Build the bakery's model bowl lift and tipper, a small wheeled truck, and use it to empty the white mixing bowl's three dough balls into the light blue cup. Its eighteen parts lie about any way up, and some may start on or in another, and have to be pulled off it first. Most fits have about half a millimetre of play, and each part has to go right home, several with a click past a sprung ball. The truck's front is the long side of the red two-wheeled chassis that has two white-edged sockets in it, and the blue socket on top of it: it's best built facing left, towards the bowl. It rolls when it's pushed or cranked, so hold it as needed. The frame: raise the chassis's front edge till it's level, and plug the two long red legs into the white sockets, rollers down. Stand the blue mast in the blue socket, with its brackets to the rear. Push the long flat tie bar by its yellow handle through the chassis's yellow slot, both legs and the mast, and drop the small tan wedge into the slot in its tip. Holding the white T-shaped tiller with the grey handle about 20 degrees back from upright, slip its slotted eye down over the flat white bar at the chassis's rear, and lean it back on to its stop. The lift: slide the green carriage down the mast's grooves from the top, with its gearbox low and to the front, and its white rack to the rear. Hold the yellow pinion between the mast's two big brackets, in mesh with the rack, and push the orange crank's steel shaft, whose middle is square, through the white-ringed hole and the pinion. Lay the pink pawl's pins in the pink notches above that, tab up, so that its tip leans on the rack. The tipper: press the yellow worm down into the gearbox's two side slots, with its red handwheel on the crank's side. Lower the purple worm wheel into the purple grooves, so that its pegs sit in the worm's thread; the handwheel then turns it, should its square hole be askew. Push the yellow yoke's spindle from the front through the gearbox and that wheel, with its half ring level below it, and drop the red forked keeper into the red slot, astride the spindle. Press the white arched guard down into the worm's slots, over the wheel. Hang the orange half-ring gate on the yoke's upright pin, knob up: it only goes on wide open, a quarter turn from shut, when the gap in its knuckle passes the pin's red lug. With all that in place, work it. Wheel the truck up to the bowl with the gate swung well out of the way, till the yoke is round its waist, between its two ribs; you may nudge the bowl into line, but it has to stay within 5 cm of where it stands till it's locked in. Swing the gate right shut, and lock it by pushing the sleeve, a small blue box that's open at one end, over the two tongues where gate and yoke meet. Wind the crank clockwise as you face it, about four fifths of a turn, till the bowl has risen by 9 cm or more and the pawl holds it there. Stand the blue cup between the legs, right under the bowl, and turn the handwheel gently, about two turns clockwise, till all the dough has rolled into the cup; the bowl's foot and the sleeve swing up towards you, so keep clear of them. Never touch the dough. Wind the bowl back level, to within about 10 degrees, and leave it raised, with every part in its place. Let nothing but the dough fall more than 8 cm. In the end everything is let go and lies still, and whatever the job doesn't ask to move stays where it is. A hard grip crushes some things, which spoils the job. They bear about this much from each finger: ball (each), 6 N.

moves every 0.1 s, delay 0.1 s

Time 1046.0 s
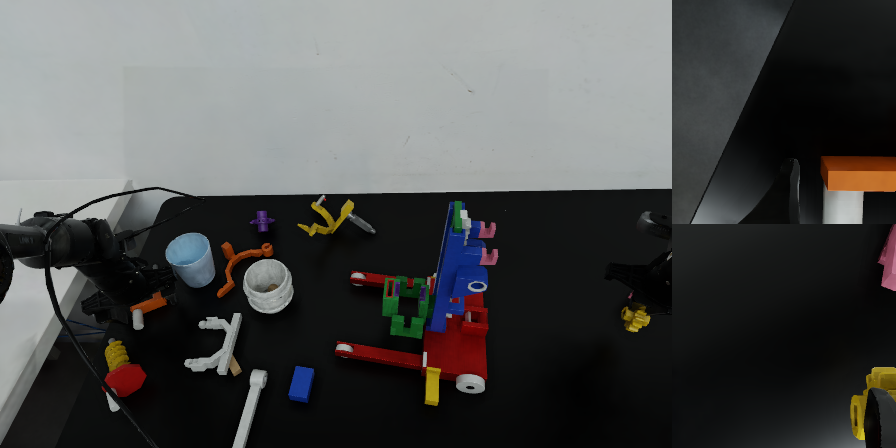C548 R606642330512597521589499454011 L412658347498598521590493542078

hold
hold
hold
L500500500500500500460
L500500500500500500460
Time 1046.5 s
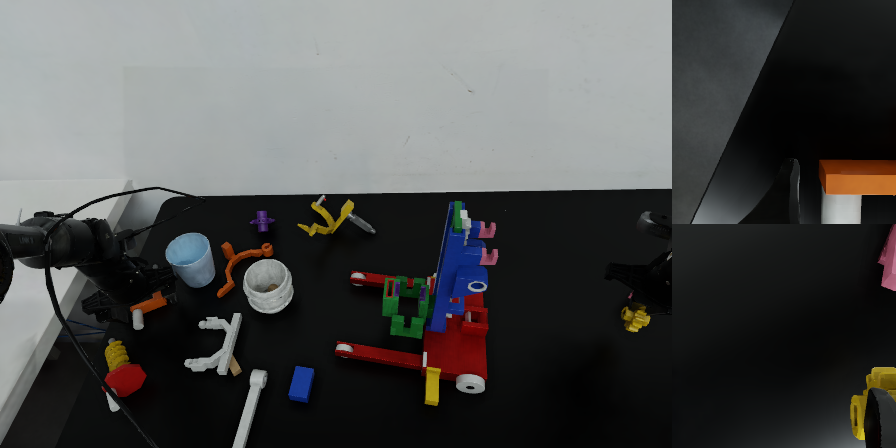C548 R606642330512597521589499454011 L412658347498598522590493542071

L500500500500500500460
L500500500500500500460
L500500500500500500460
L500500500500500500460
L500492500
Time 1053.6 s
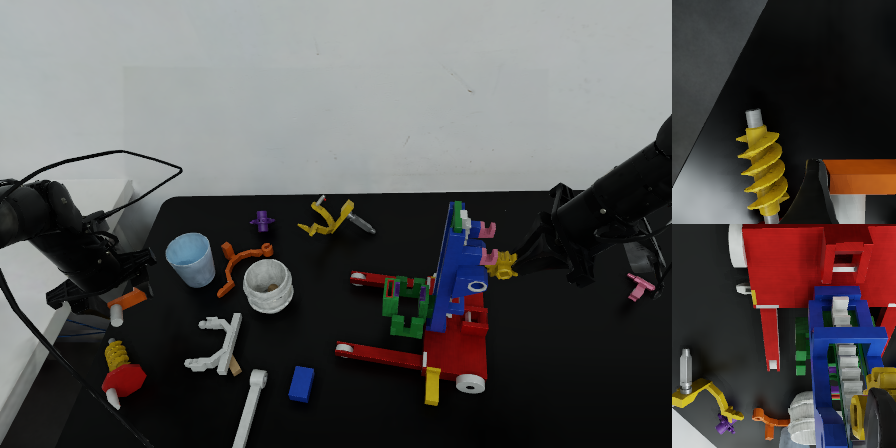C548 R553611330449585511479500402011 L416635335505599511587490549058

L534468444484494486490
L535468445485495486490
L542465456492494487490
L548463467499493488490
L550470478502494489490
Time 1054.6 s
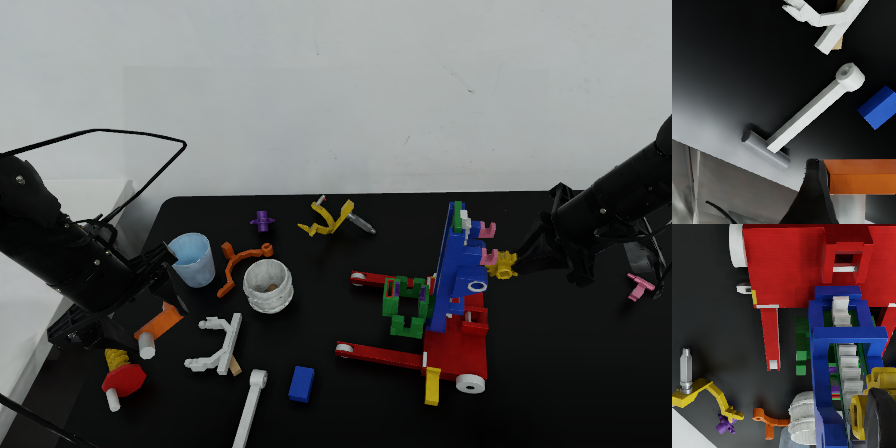C548 R553611330449585511479500402011 L445610310530595503576474560058

L547501481494508496490
L547503479493509497490
L546505477493510497490
L544507475492512498490
L542509473492513499490
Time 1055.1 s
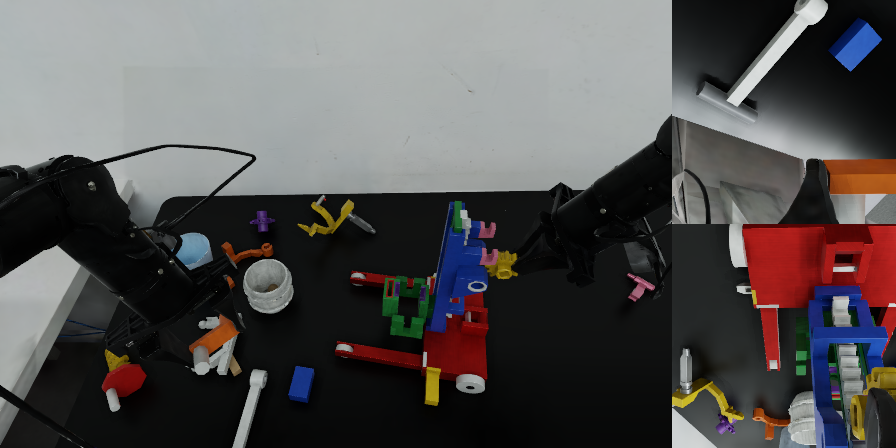C548 R553611330449585511479500402011 L463610304533594496582474551058

L540510472492514500490
L541513475494514501490
L542515479497514501490
L540514484499513501490
L541513495505511499490
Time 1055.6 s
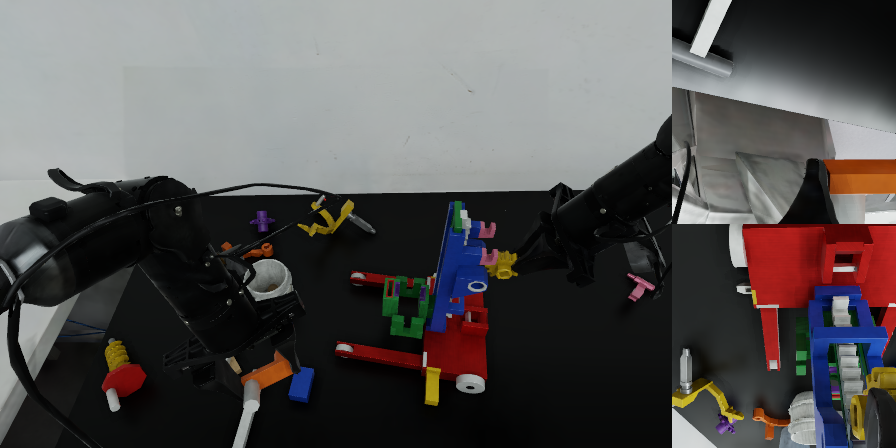C548 R553611330449585511479500402011 L479612294530594484591477535058

L543512504510509497490
L539511508512507497490
L540510508513507496490
L543509507513507495490
L539507506512506495490
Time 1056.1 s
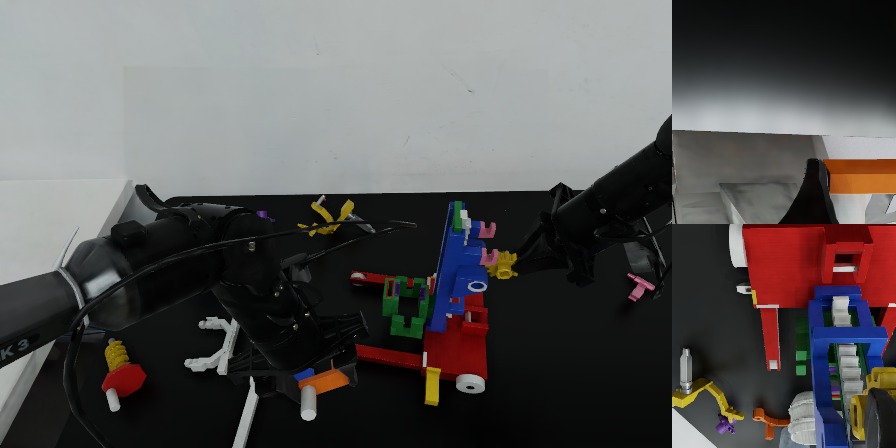C548 R553611330449585511479500402011 L495615293532595494593470519058

L540505505512507494490
L543504504513507494490
L539503503512507494490
L541501501512507493490
L543500499513507492490
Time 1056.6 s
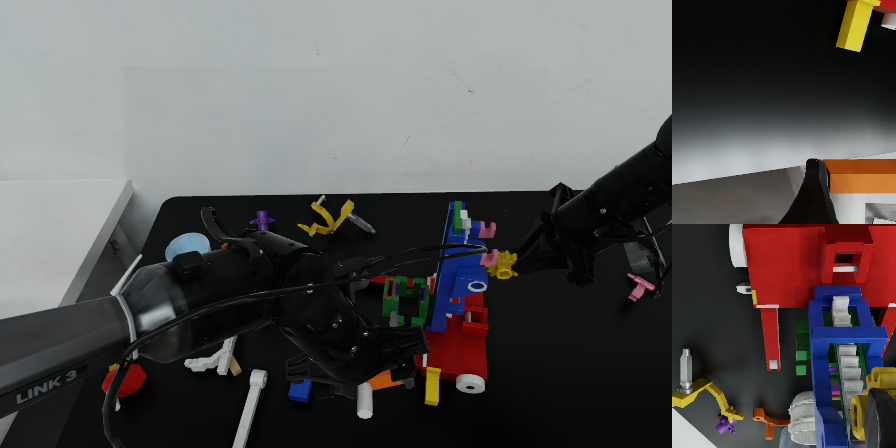C548 R553611330449585511479500402011 L510616293540592506592460504058

L539500499511507493490
L537498498511506493490
L534498497510506493490
L532497496509505493490
L528498497508505494490
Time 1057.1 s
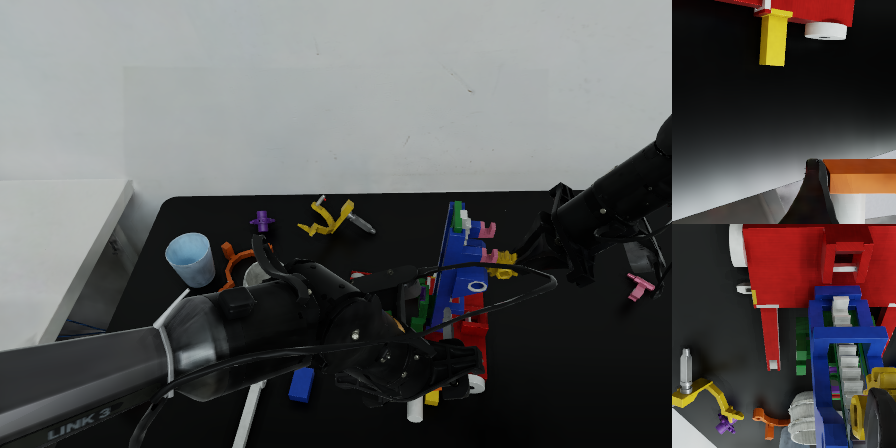C548 R553611330449585511479500402011 L524614291549586515587452490058

L521500499506503496490
L514501505504502497490
L510502509
L508502511
L506502509
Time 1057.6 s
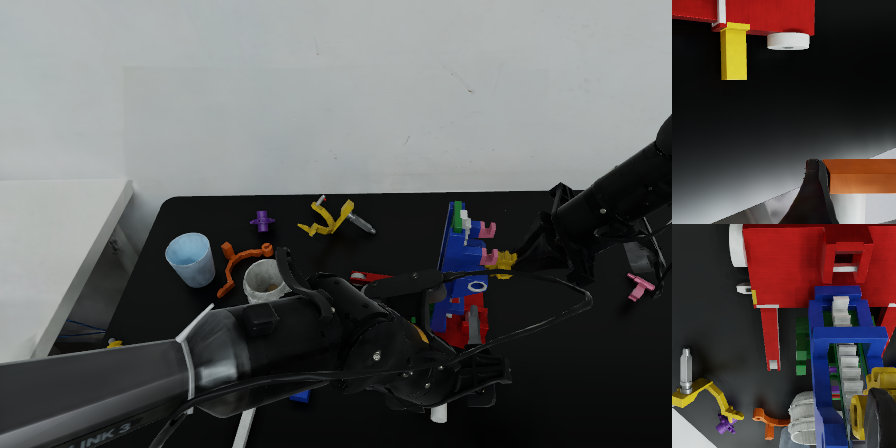C548 R553611330449585511479500402011 L529613291553583518585449484058

L505503509
L505503509
L506504510
L506503510
L504504506
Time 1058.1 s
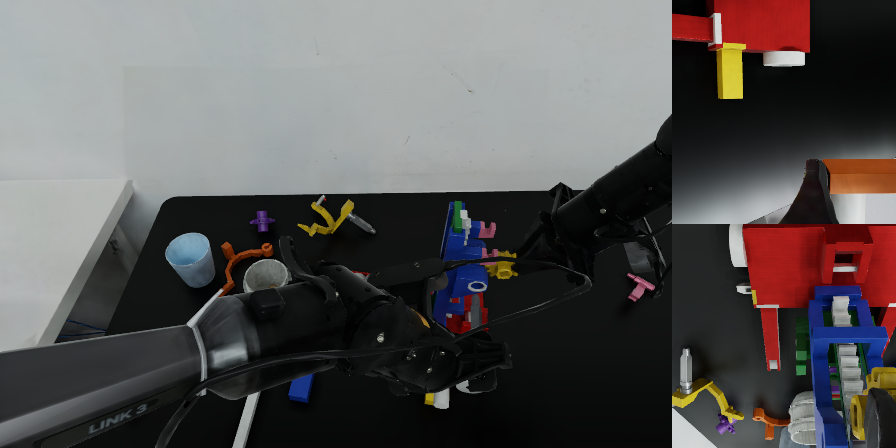C548 R553611330449585511479500402011 L530613294554582519584448484058

L503504503
L502505501
L503505501
L503505500
L502505500
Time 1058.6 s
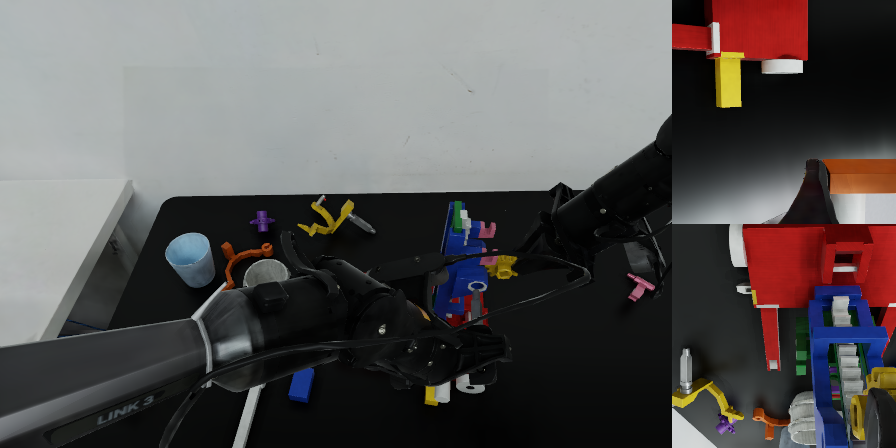C548 R553611330449585511479500402011 L530613295554582519584448484058

L502504500
L501502500
hold
hold
hold
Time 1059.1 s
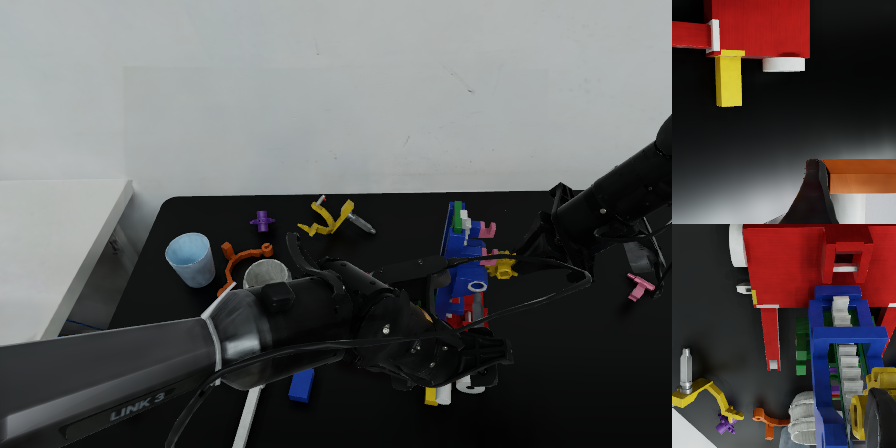C548 R553611330449585511479500402011 L531614295554582518584448483058

L501499504
L501499506501499499490
L501499506
L501500506
L502499508
L502499510
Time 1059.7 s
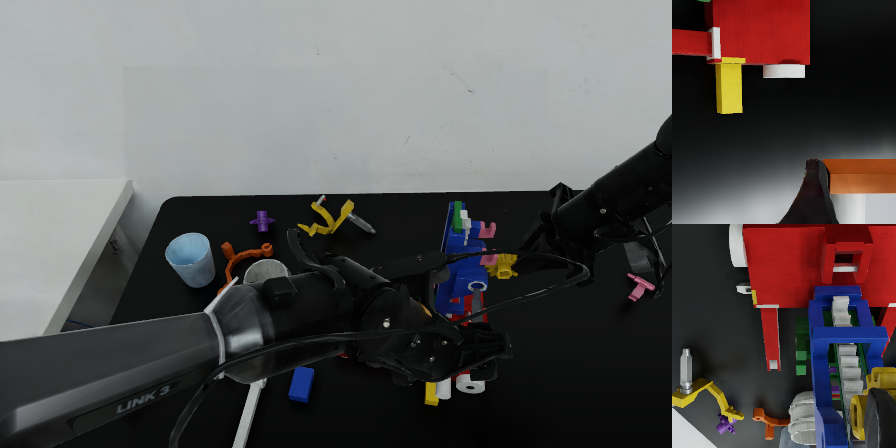C548 R553611330449585511479500402011 L531614297554582519584448484058

L502499510
L501500506
L501500505
L501500506
L500500505
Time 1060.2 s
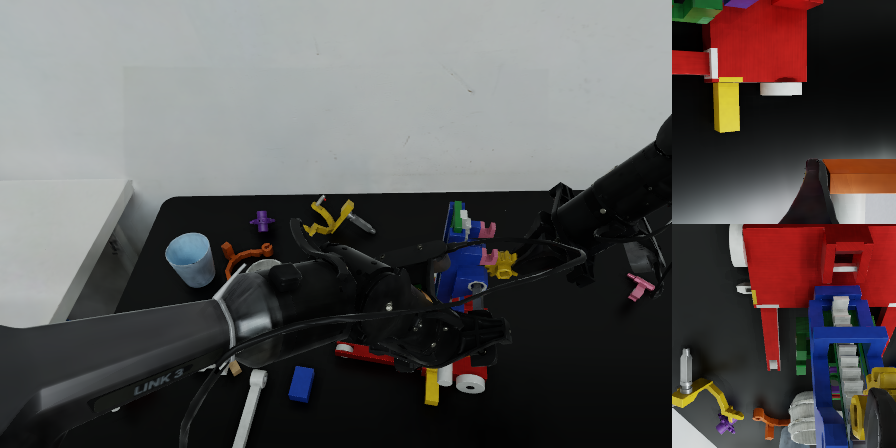C548 R553611330449585511479500402011 L532614300555581519584448484058

L500500505
L500500506
L501500505
L500500503
hold
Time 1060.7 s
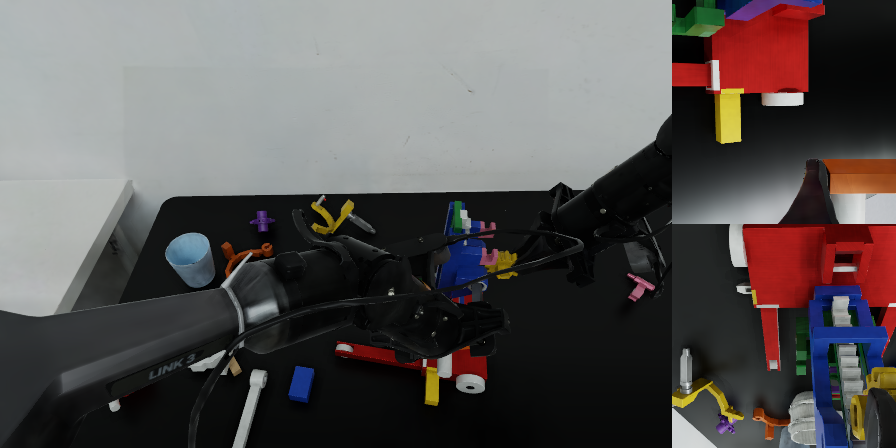C548 R553611330449585511479500402011 L532614303555582519584448484058

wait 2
R498500500
R496499500500500499490
R494499501
R494499501500500498490
R495500501
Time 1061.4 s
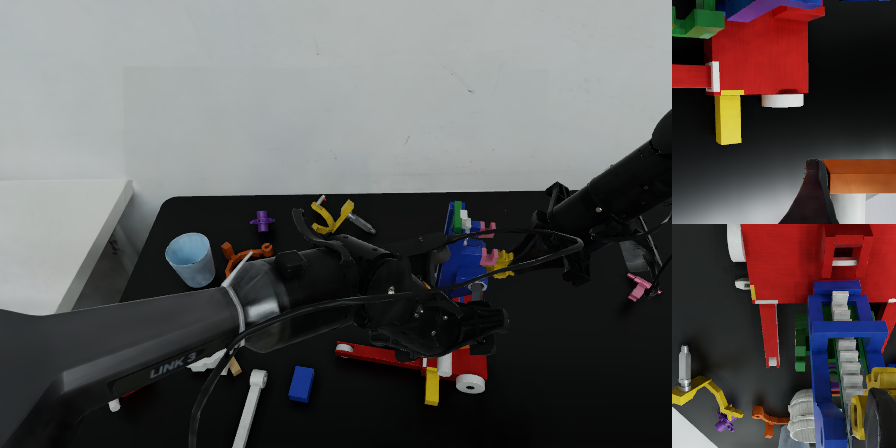C548 R552611330449585511479500402011 L532614303555582519584448484058

R496501501
R496501501
R496501501
R495502501
R494502501
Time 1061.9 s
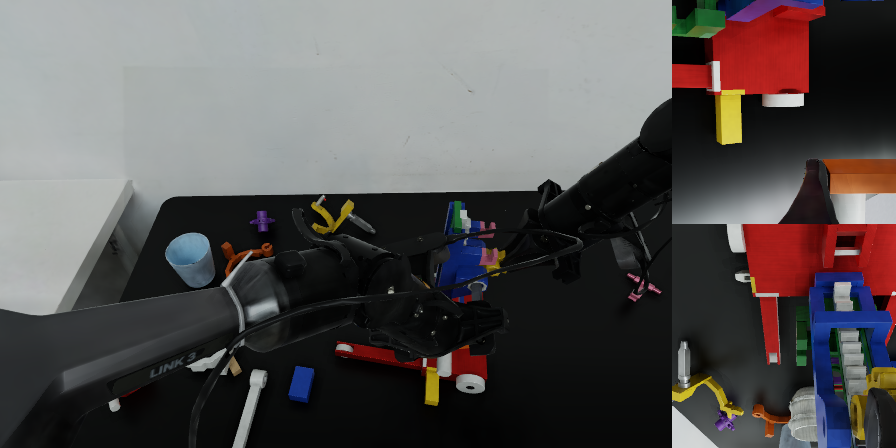C548 R549611331450586511479500402011 L532614303555582519584448484058

R496502501
R495501501
R495501501
R496501501
R496502501
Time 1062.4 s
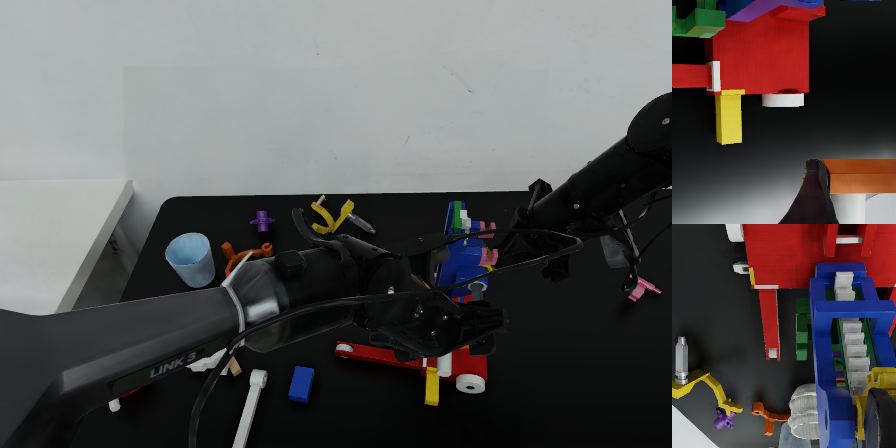C548 R547611332449586511479500402011 L532614303555582519584448484058

R495502501
R496502501
R495501500
R494499500501499500490
R495499500
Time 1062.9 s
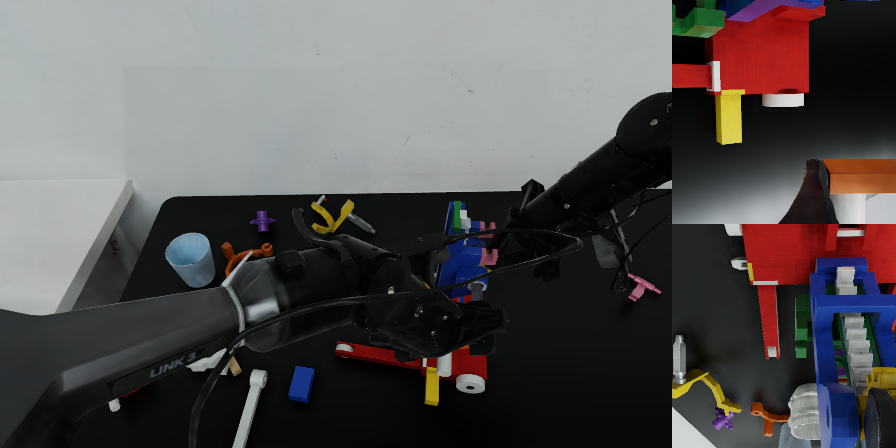C548 R545611332450586510479500402011 L532614303555582519584448484058

R496499500
R497499500
R497499500
R498499500
R498499500
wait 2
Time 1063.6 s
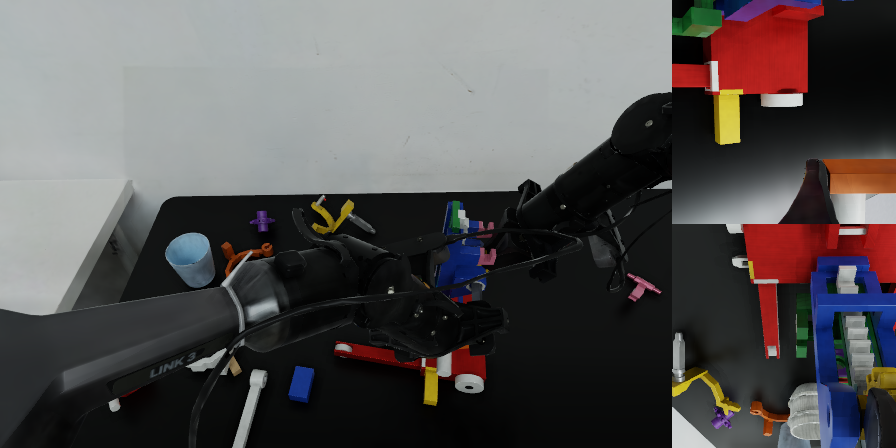C548 R544611332450586511480500402011 L532614303555582519584448484058

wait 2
L500500501501499499490
L499501501502498498490
L500501504503498498490
L501501507503497498490
L501500507502498499490
L501500508502498499490
L502501509503498499490
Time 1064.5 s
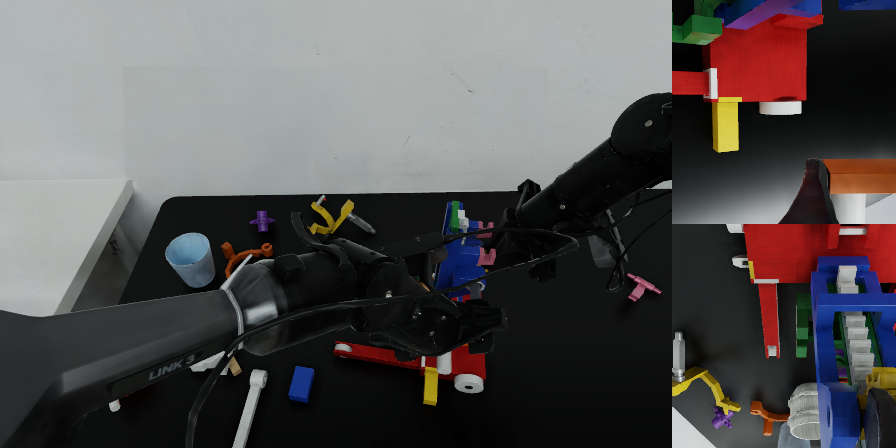C548 R544611332450586511480501402011 L532614304555580521583447485058

L502501509503498499490
L503500511503498499490
L503500513
L502500512
L502499513
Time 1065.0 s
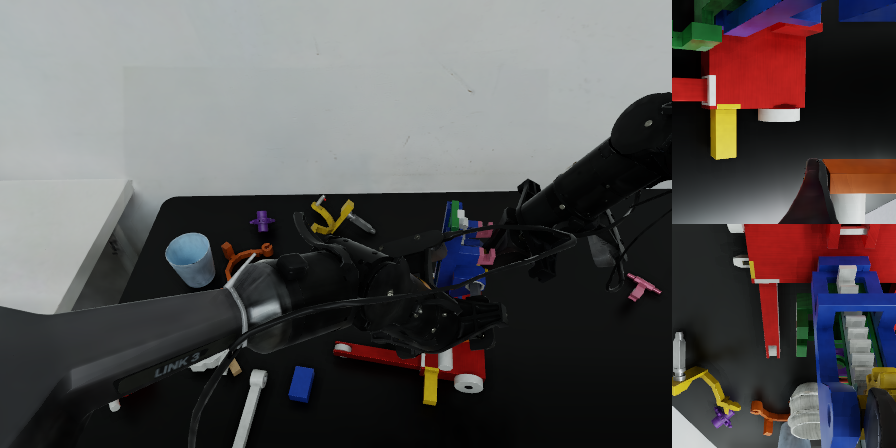C548 R544611332450586511480501402011 L533614306556580523583446486058

L502499514
L501499513
L501499512
L501499512
L502499512
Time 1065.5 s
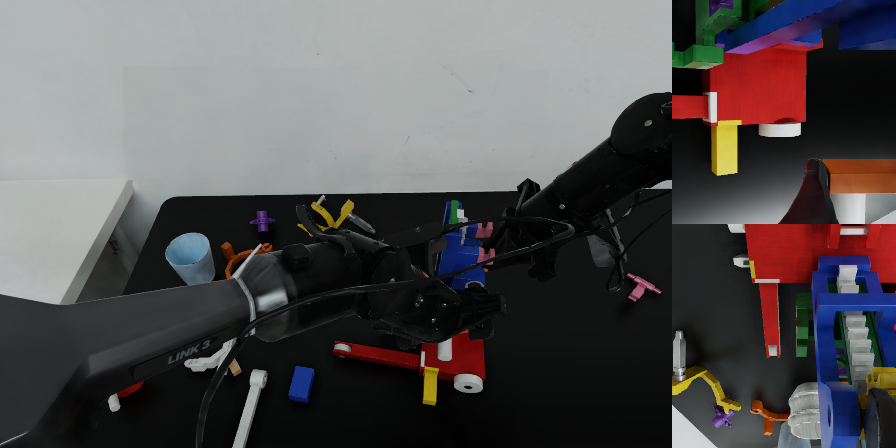C548 R544611332450586511480501402011 L533615308555580523583447485058

R500500498 L502498512
R500501496498500500490 L501497511502499499490
R499501495 L501496512
R499501494498498500490 L501496515503498498490
R498502492497498500490 L501495517503497498490
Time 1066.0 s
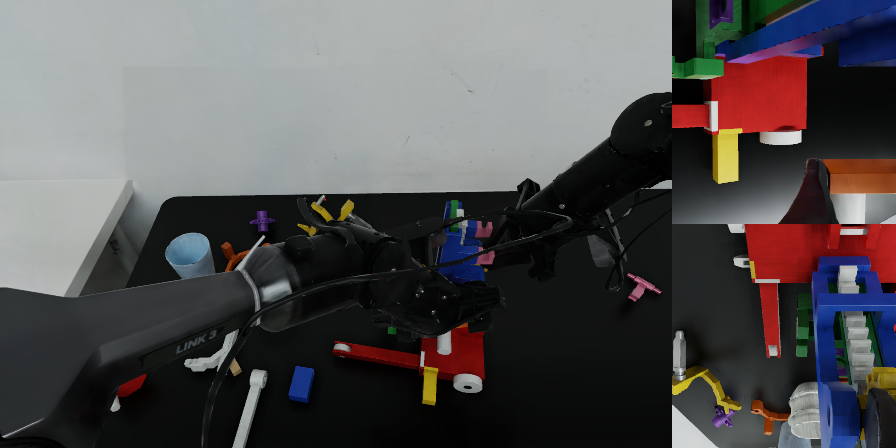C548 R544611332450586511480501402011 L534614310555580523583447485058

R498502490497497500490 L501494518504497498490
R498502489496497500490 L501494518504497497490
R497502488495497500490 L501493519504497497490
R497503486495496500490 L500492521505496497490
R496503484494496500490 L500491523505496497490
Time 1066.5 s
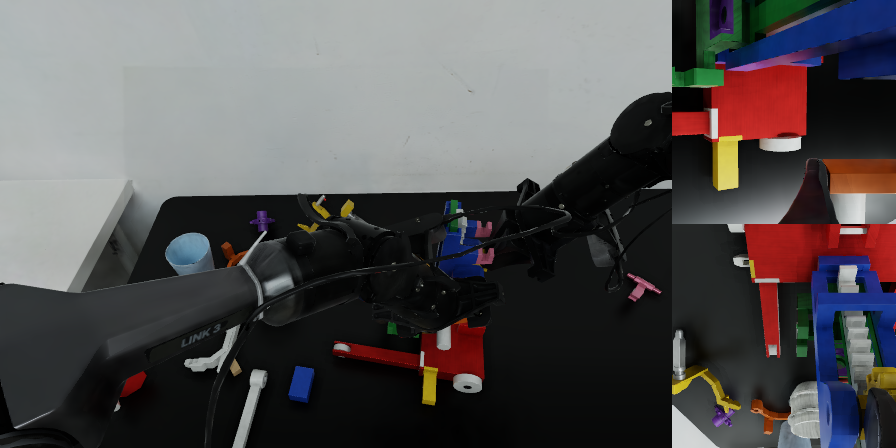C548 R544611332450586511480501402011 L534614312555580523583447485058

R496503483494495500490 L500491525505495496490
R495504481493495500490 L500490526506495496490
R495504480493495500490 L500489528507494496490
R495504478492494500490 L500488531507494495490
R494504477491494500490 L500488533507494495490
